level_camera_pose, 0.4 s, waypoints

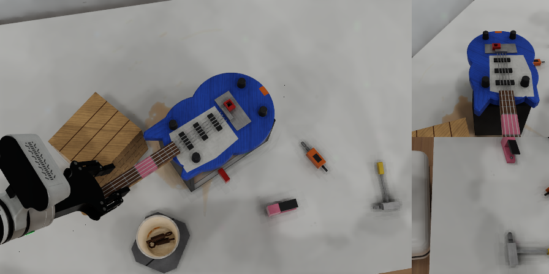R 381 968 169, -44 88 16, -8 -22 97, 33. L -142 847 183, 55 74 38, 56 1 -83, 36. Camera 1037, 0 96 29, 100 0 0
R595742292456588516492478597033 L465712296555574538556501417036

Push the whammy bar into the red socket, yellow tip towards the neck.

R596742292457589514492481598034
